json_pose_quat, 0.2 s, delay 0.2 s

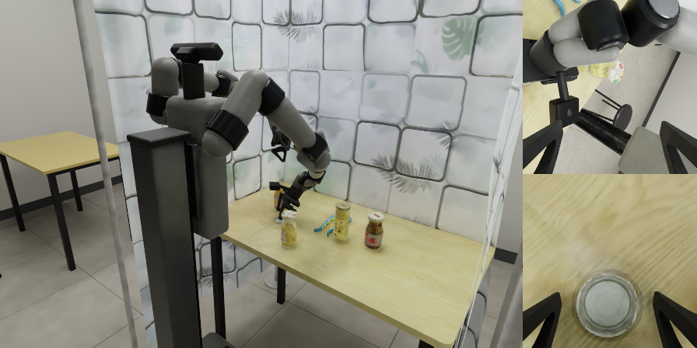R 401 4 39, -36 40 -85, 73 68 1, 76. L 446 20 283, -45 -63 -63, -37 -51 78, 79. Camera -630 -764 681, 72 61 -34, 65 -76 0
{"right": {"position": [0.401, 0.004, 0.039], "rotation": [0.252, -0.383, -0.881, -0.117], "gripper": 0.076}, "left": {"position": [0.446, 0.020, 0.283], "rotation": [0.412, 0.858, -0.277, -0.132], "gripper": 0.079}}

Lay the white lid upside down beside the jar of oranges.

{"right": {"position": [0.415, -0.013, 0.085], "rotation": [0.246, -0.389, -0.881, -0.114], "gripper": 0.077}, "left": {"position": [0.447, 0.020, 0.283], "rotation": [0.412, 0.858, -0.278, -0.132], "gripper": 0.081}}
